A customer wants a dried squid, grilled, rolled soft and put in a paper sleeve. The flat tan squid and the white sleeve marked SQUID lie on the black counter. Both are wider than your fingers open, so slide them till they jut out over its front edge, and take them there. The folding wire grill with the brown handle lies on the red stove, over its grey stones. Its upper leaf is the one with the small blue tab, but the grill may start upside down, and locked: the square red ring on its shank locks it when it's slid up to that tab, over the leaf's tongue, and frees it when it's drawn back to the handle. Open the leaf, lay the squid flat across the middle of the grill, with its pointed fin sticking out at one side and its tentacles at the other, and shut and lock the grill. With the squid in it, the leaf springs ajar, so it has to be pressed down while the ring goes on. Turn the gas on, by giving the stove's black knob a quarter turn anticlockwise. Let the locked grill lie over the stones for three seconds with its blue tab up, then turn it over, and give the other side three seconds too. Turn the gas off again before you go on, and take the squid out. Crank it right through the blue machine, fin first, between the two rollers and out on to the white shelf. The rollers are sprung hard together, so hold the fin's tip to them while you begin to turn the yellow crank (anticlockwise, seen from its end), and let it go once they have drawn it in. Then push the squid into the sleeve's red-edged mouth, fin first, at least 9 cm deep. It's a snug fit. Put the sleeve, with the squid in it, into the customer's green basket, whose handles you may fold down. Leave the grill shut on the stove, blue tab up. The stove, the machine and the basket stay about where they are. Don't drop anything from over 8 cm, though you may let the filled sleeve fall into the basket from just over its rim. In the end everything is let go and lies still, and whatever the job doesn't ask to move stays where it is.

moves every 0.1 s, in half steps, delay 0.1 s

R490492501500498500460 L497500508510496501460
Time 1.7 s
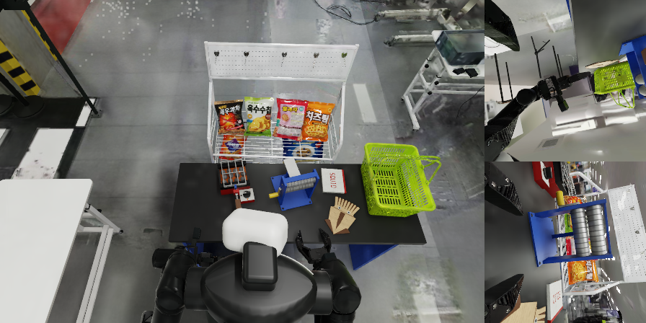C558 R569816358486510599599511513094e561763224 L492809313599510496509404475094e426773245

R480484504498494500460 L497500516520492502460
R453466508498488498460e548480482 L493498532544484504460
R435450510498482496460e570474478 L488498545564478506467e517474447
R406446524496474496460 L483500553573474510483e515468443
R396446539496472496460 L479502556579472517491
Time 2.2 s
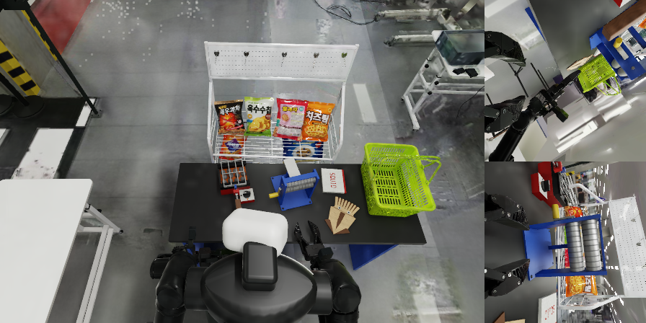C558 R557809361475514596597508524041e570762224 L489809325598512517520427434046e430770237

R395450557498472496460e571520540 L483500557578472527500
R398460569499472494473e579534565 L483502557577472533500e523480468
R393472575501470494487 L483500559577472539500e508484479
R399476581500472496500 L485504553573472542500
R400482584498474496500e524554613 L487500557572472544500
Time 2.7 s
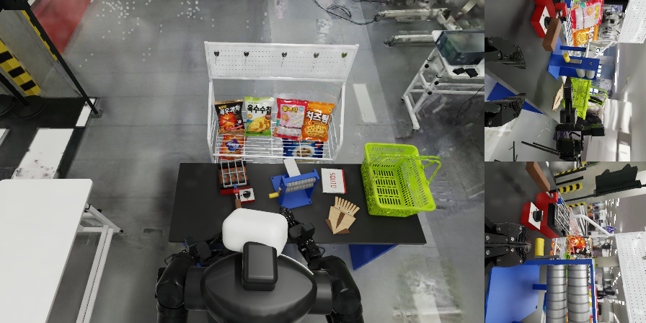C558 R531802378453520586588505547000e581769239 L484808341583516553553503415043e437766231

R404480584501474494500e521546622 L484502563570472546500e515516517
R403482582501472494500 L482498573570472548500e506522529
R404484584501474494500 L486500571568474552500
R409482580501476494500 L482496589565470558500
R413482575500478496500 L477496600561468562500e501524536
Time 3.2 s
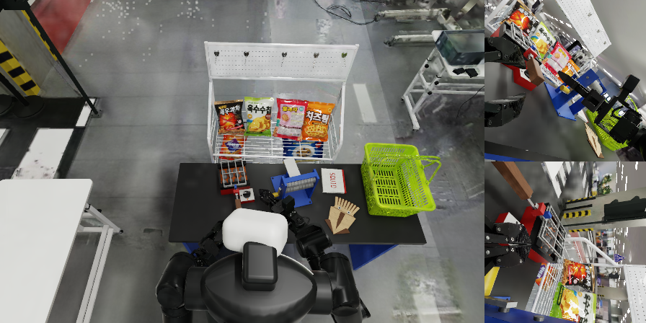C558 R507800398436524573576502565000e582779268 L480808361558507581550575457043e444771236

R430486560500482496500 L480490609553470563500e495522536
R444490547500484496500e498494588 L490488612545472562500
R463494533500490498500e509490563 L498482596536478551500
R478496522500494498500 L501484580527482540500e502520540
R487500507 L501490554518486526500e485514529
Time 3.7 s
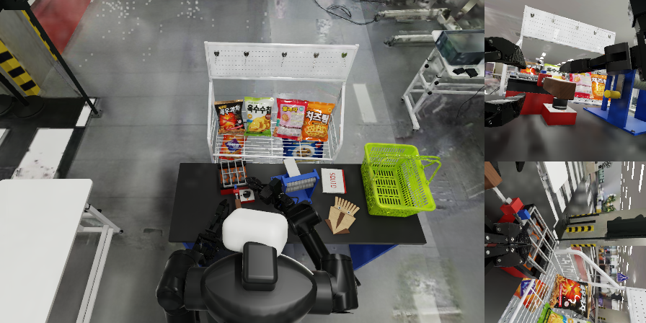C558 R495798409429526565568500574000e580779287 L475807387534499594508600499043e446776245

R494498501 L507494531511494515500
R496500498 L507500513503498506500
R496500500e508496505 L502498504
R496498500e508496505 Le490500501
Le490500501
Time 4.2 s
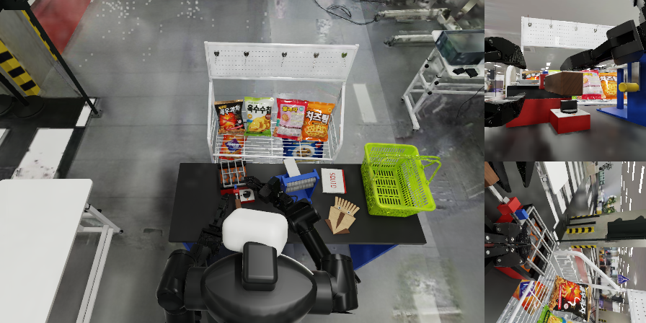C558 R495798409429526565567501574000e580779289 L475806391530496595501600503043e445778248

hold
hold
hold
R498510498
R498520496
R499526494 L514502499e469500505
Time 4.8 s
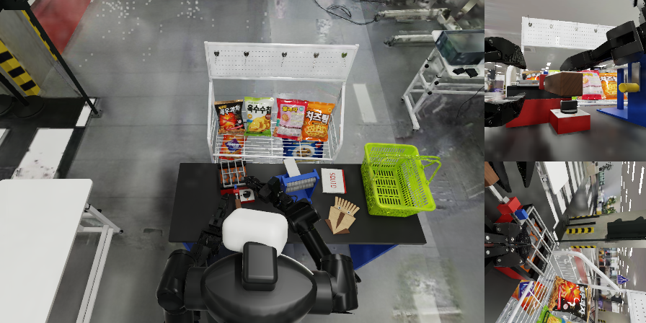C558 R494799409429526565567500574000e581779289 L475806391531496595501600503043e443778249

R499528494 L526502500e465500509
R498524496e508498503 L545502508
R496524498e510496505 L548498520
R498520500 L536498519e490510527
R500518500 L527496514e474506526
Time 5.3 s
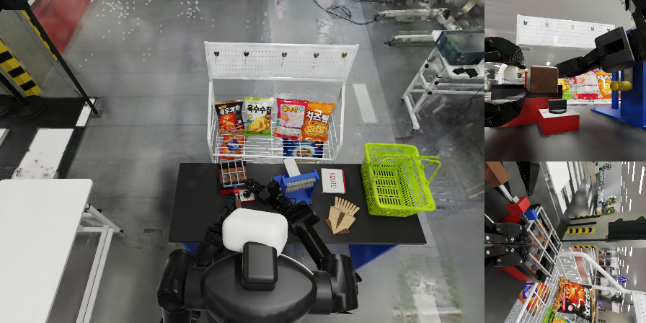C558 R494803409428525565567500574000e581778289 L483806393530496595502600503043e441779252

R502518498 L518500506500504502481
R502518496 L510498503500502500481
R502516496 L500500502500500500485
R502516496 L500500502500500500494
R502518496 L500502502500500500495
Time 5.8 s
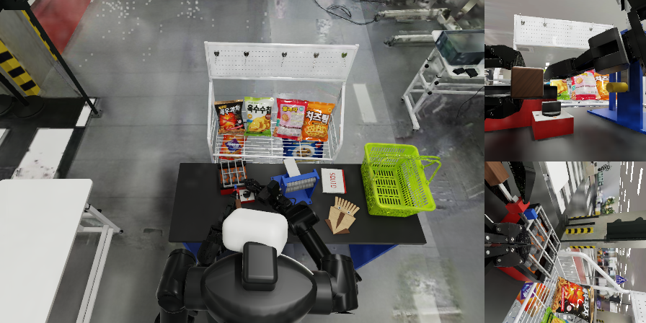C558 R494803409428524565567500574000e581778289 L486806394531496595501600504029e438780254

R502518496 L500502502500500500495
R502516496 L500502502500500500495
R502516496 L501502492500500500505
R502518496 L502502482
R502518496 L504502472
R502516496 L505502468e461490489
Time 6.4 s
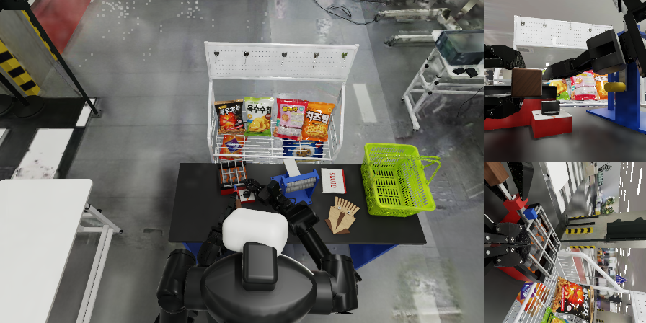C558 R494803409428524565567500574000e582778290 L486806391531496595501600504029e436779253

R502516496e510496505 L505502470e454490494
R502518496e512496505 L504502474
R502518496 L505500484498500500514
R502518496 L503500494500500500514
R504516496 L502502498500500500511e492500503
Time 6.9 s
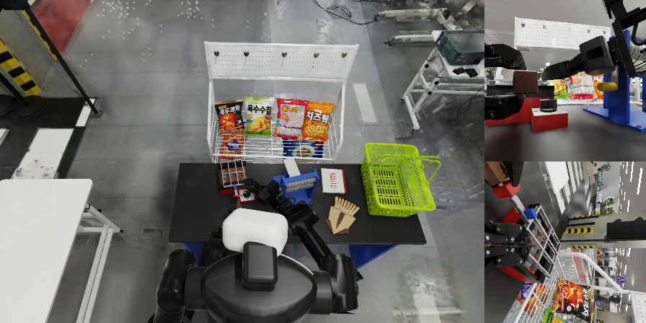C558 R494803409428524565567500574000e583778290 L487806386531496595501600504038e431777251

R504516496 L500502500500500502505
R504518496
R504518496
R504516496 L500496502
R504516496 L500496502
R504518496
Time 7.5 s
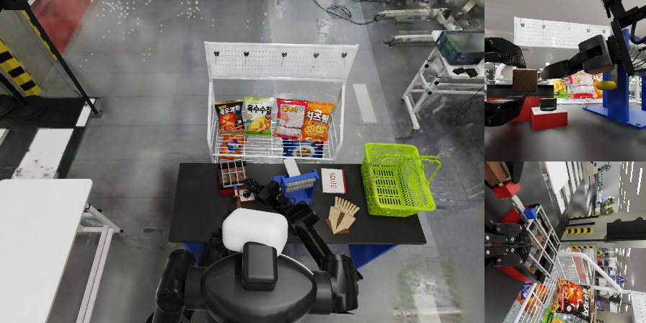C558 R494803409428524565567500574000e583778290 L487807386531496595501600503042e430777251

R504518496
R504516496
R504516496
R504516496
R504516496
R504518496
R504518496
R504516496 L487500493
R504516496 L475500486
R504516496 L454500472
R504518496 L441494461e442468473
R502504496 L452454458498508500481e418452471
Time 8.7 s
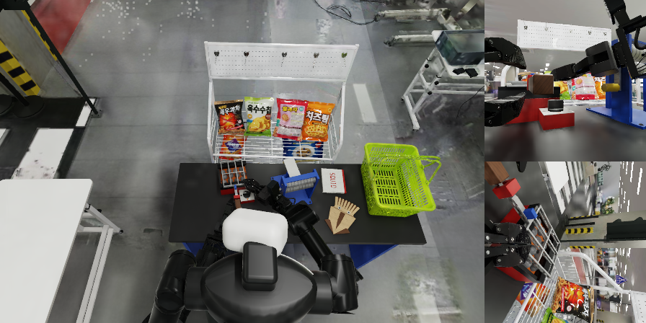C558 R494803409428524565567500574000e583777290 L478805382531496595501600504042e421772250

R502490496 L474414458498518500481
R511476485501500492540 L513416461500554500486
R520462476505500488540 L546444460498586502494
R541480445512500477540 L538452475501588506500
R561502417517502465534 L540454479503584506500
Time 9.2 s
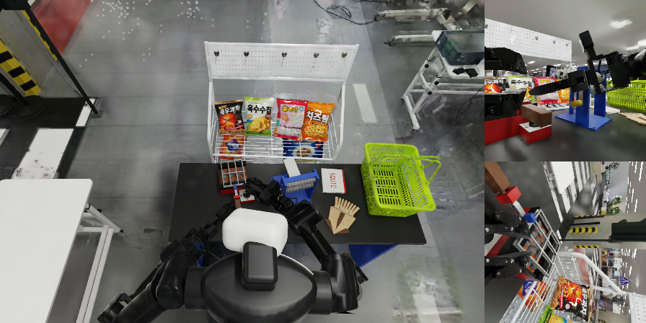C558 R499798404432530567567490573036e591774286 L485788369577498564503600500024e395758261

R569520396516502457522 L531462489502568504500
R568520389516500457512 L524468496502554504500
R575520394514498453505 L518480498502534502500
R583524401512496449500 L512484505502518500500
R595522422511490445500 L508494499500510498500
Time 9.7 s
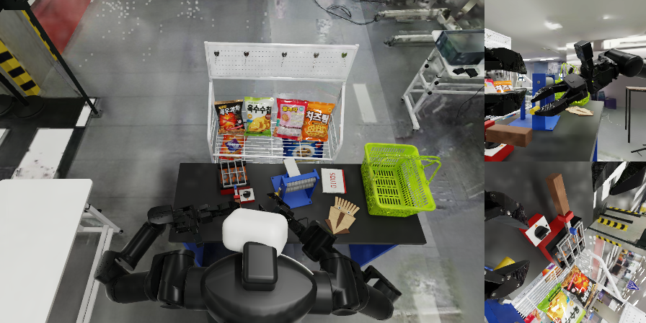C558 R520803379449545574555451568056e612760272 L491782365597501524499600500024e387754287

R606526437507488440500 L502496504
R617526466505484438500
R618528484501480440500
R626524511499480438500
R622522523497480438500
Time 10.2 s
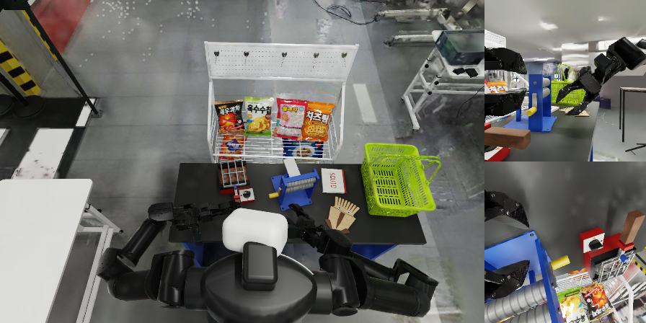C558 R551810372469566569509430571057e628738274 L491781366597500523500600500024e388755289

R623522535495480439500
R623526539493480441500
R625522545493478445500
R625524543491478447500
R631522546489478447500
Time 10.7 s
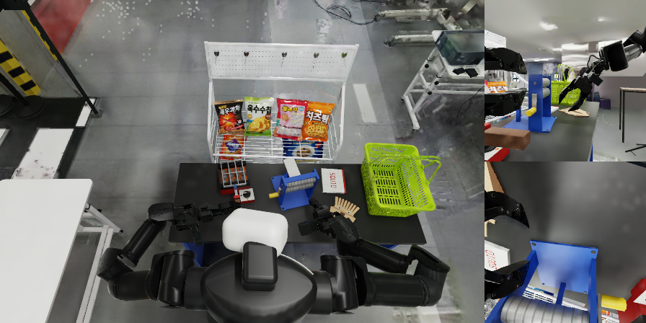C558 R582817381495580560459444572057e632727281 L491781366597500523500600500024e388755289

R627524543486476449500
R629520545484472454500
R627520543481472460500
R627516543479474466500
R617518538475474470500e482536543
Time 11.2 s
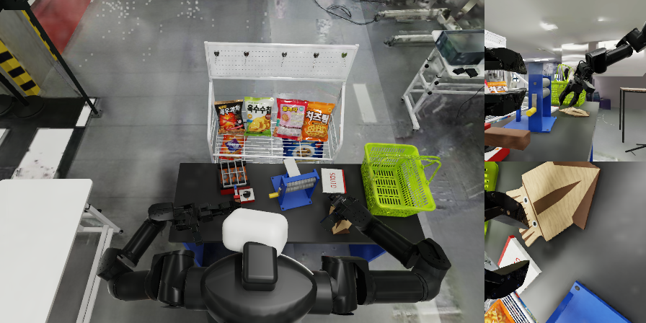C558 R613824390514588546425479562057e631727287 L491781366597500523500600500024e388755289

R597510537478478476500e480536546
R577504533483484484500
R552502525491490489500
R533502513495494494500
R510504505496496498500
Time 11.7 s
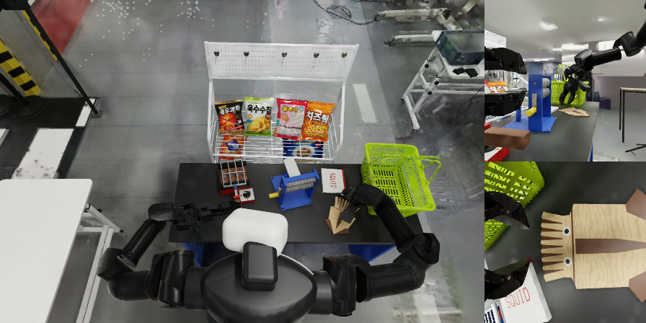C558 R631826395521591536414500552057e628732296 L491781366597500523500600500024e388755289

R504500502
R498502500
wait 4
R498514500
R500524502
R500526502
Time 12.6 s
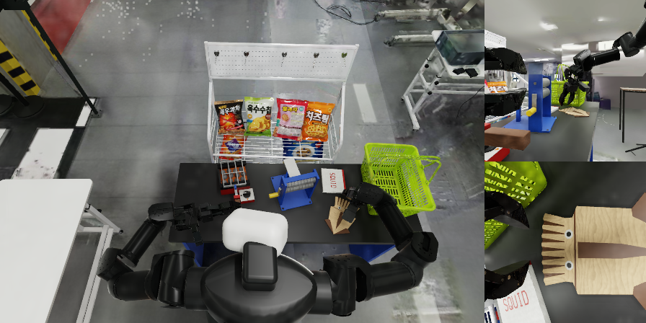C558 R631828396521591536414500551057e627733297 L491781366597500523500600500024e388755289

R500524500
R500518500
R500516498
R500508498
R498508496
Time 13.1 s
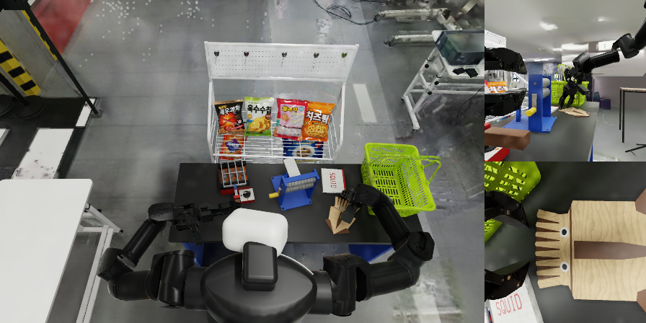C558 R632831397521591536414500551058e626735298 L491781366597500523500600500024e388755289

R498508496
R498508496
R497508494
R497508494
R497508494
R497508494
R495506490496500502500
R493504485
R488504477496500504500
R483504470494498503500
R481504466492498503500
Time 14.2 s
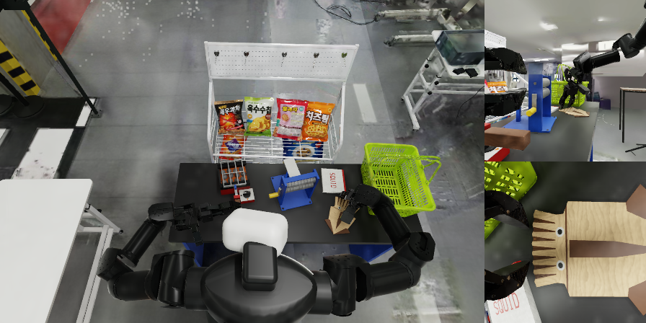C558 R630831394520592534414500552058e626734297 L491781366597500523500600500024e388755289

R479504464492500503500
R481504462494500503500
R479504462
R479504462
R479504462
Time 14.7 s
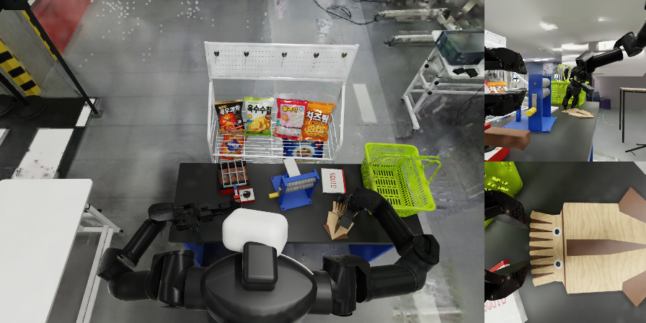C558 R625831386518594530415500552058e629732293 L491781366597500523500600500024e388755289

R479504460
R479504460
R477504462
R477504462
R479504462
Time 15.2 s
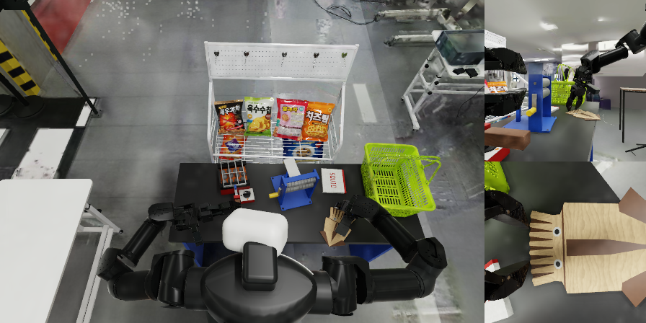C558 R620831378518593531414500552058e631728288 L491781366597500523500600500024e388755289

R479504462
R483504466
R485504471
R490504479
R493504483
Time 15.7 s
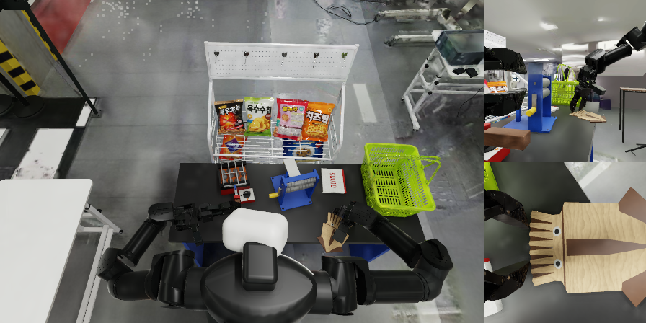C558 R616831372518593531414500552058e633724285 L491781366597500523500600500024e388755289

R497504490
R499504492
R499504492
R499504492
R499504494
R499504494
R499504494
R499504494
R502494498
R506484503
R506456505502502502500
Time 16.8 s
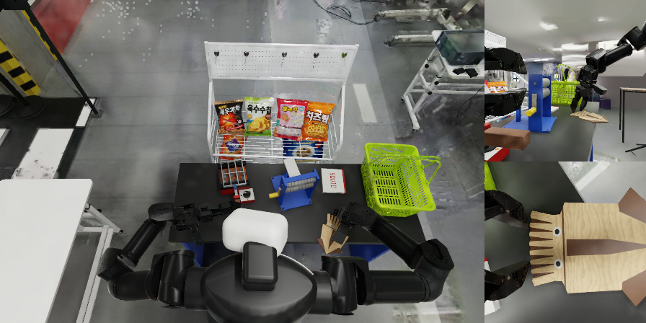C558 R616831370517594529414500551058e633720283 L491781366597500523500600500024e388755289

R505430506508504503500
R489448483525512510468
R481476464529514515468
R471504423527514518475
R477496442527514516489
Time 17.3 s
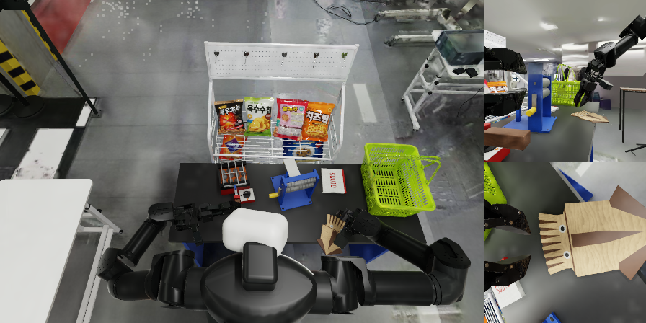C558 R613820367511587548421478558030e635706279 L491781366597500523500600500024e388755289

R471506421530518519500
R477496444531518517500
R468508411532522523500
R479496444531516517500
R464514405534522525500
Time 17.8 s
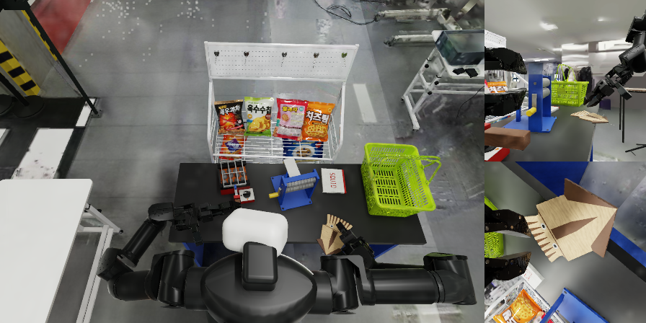C558 R606820350507571570437449558027e635707275 L491781366597500523500600500024e388755289

R458492406561532533500
R446512363561538541500
R446498365573542542500e450658405
R449504371580542547500e429654371
R460518362586544552500e405650343
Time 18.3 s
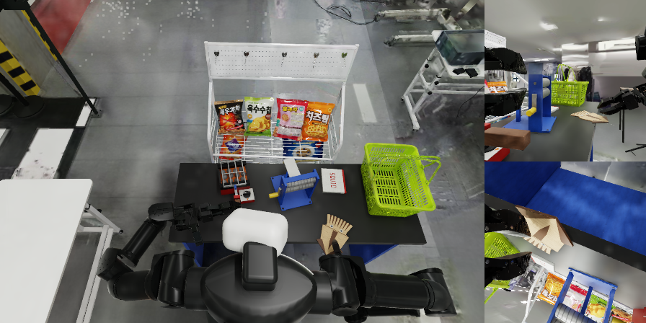C558 R594820335506537593467413537027e629730265 L491781366597500523500600500024e388755289

R490540381576538549500e402628355
R520558405563530542500e404602383
R535556445532514521500e433558434
R523532488513502507500
R512510503506500503500
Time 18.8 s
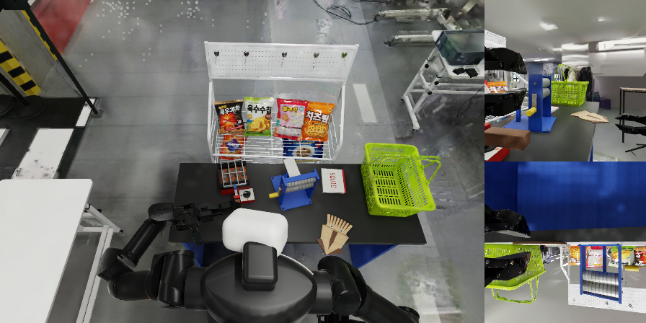C558 R592830319515501599500400501027e615750246 L491781366597500523500600500024e388755289

R504500504
R501496506
R503496506
R503496506
R503496506
R503496506
R503496506
R501496506
R502498504
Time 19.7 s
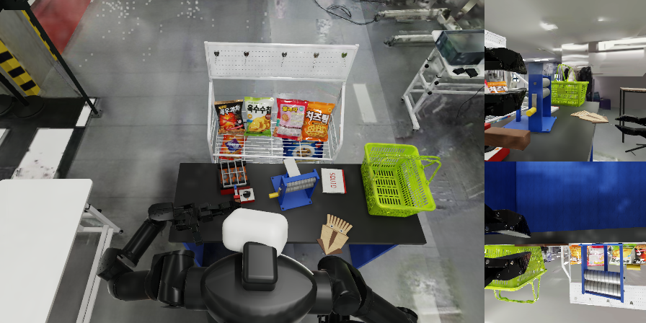C558 R593830319515501599500400500027e614751246 L491781366597500523500600500024e388755289

hold
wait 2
R503500514
R506500527
R508498543
R508498551e491504489
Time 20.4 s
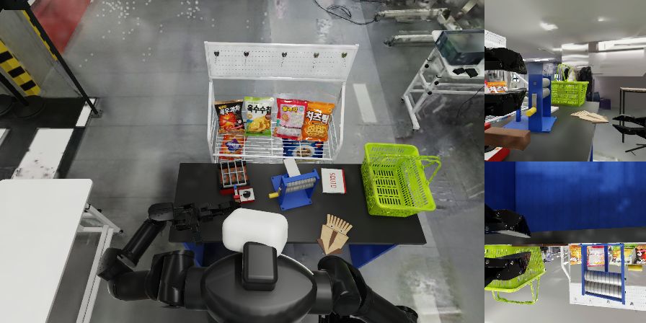C558 R594830324515501599500400501027e614751247 L491781366597500523500600500024e388755289

R509496555e487506485
R514496545
R509496537
R503496530
R503498516502500498473
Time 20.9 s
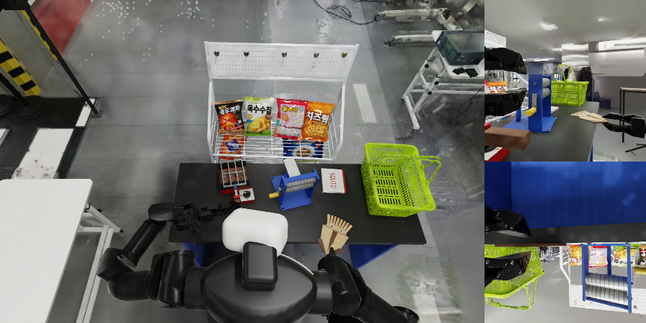C558 R595830335515501599500400501027e613752247 L491781366597500523500600500024e388755289

R501498506502500498473e493502491
R500500498500500500481e493502489
R501502494
hold
hold
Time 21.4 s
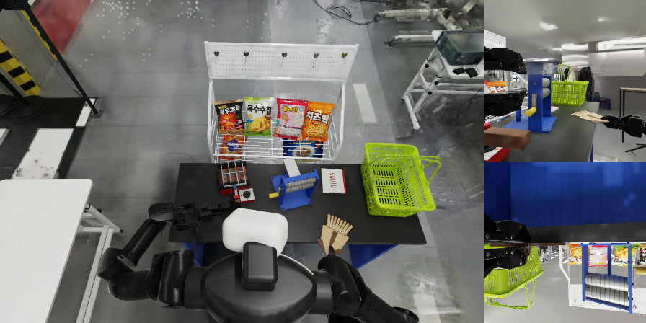C558 R596830336514500599500400500005e614751246 L491781366597500523500600500024e388755289

R498486496
R499472494
R485440493500492500496
R466414493500482500496
R421410503500456500496
R385416512500434502496e562414552
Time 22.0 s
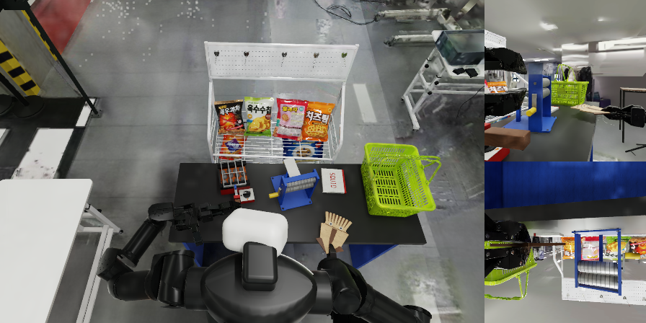C558 R587814336498499600499400499005e622740251 L491781366597500523500600500024e388755289

R372422513498428502496e556414569
R374422513498428500496
R374418517500426500496
R376420521502428500496
R388424536504434500496
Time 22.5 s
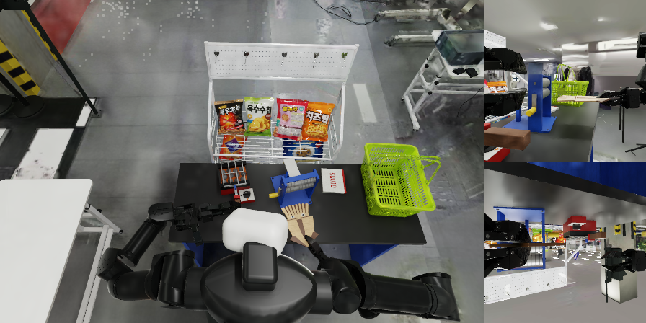C558 R553795339436501576500400502005e633721268 L491781366597500523500600500024e388755289

R399426547504440500496
R423438550504454500496
R443450549506466501496
R465468537506478501496
R481474528506488501496
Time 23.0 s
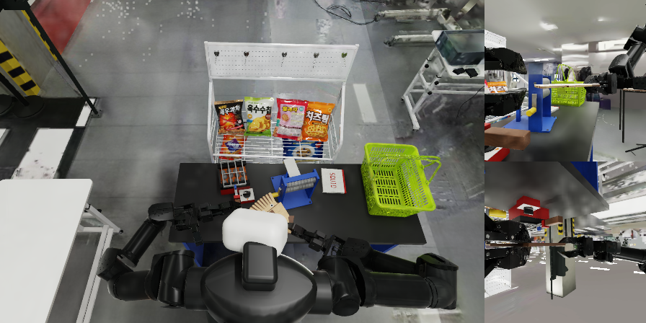C558 R534782348411501545500400501005e634719275 L491781366597500523500600500024e388755289

R493488515
R497492508
hold
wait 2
L512500505
L523502512500502502500
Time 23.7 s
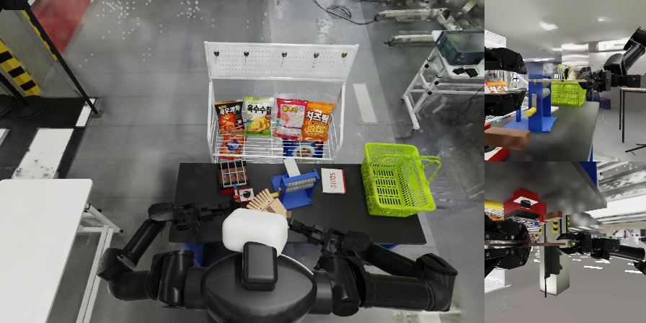C558 R533781350410500543500400500005e634722275 L492782366597500523500600500024e389756290

L539500515
L547498516
L551498512
L551498511
L540498507
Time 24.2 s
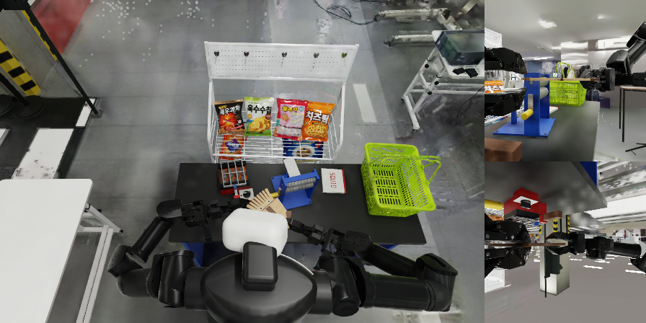C558 R533781350410500543500400500005e634722275 L504782370597501522499600500024e395761294

L528496504
L514498503500500500475
L506500501500500500475
L502500500500500500484
L500502500500500500495
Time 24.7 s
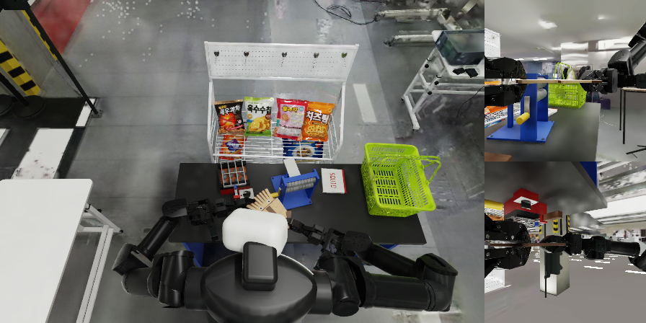C558 R533781350410500544499400500005e634722275 L507781371597500522500600500005e397763295

L500502500500500500495
L500502500500500500495
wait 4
R500500500500500500522
R500500500500500500522
R500502500500500500518
R502504500498500500509
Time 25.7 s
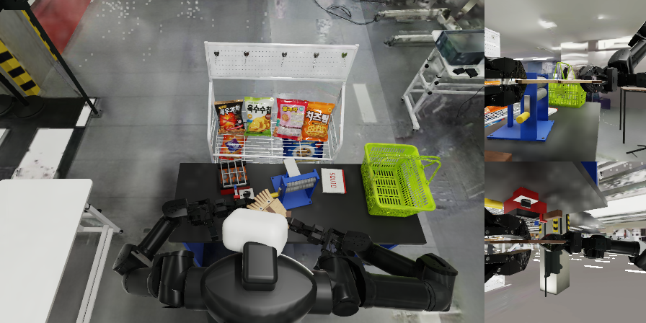C558 R533780350410500543500400499023e634722275 L507782371597500522500600500005e397763295

R502504500
R502504500
R502504500
R502504500
R502504500 L490500505
R502504500 L477500510
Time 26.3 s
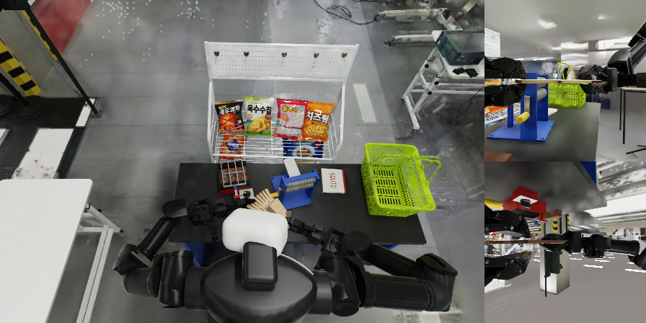C558 R533780350410500543500400500026e634722275 L507781371598499522501600500005e397762295

L447502528
L424500540
L395508549500486502495
L381516548500474502495
R493504507492502501509 L370534535500456504495
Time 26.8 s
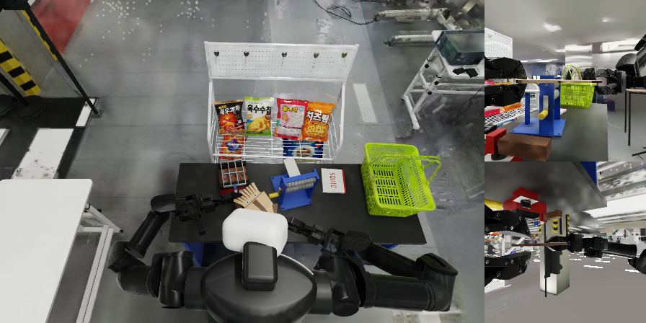C558 R533780350410500543500400500026e633724275 L486782380595499530501600500005e391757293

R484508517484502503509 L367542525500444502495
R465510537467502507507 L371546507496446502495
R449514554453504512500 L373546509496444502495
R434512570440510517500 L370542513498444502495
R425518582430514518500 L373542511496446500495
